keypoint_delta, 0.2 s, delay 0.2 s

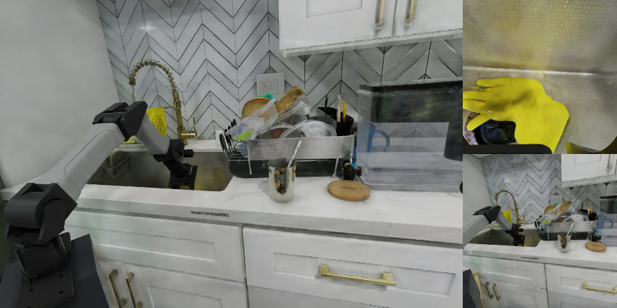R -241 455 896, 13 79 60, 98 -2 -20, 63. Camera 543, -3 32 95, 100 8 0

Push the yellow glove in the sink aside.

R495510503492501499501504497
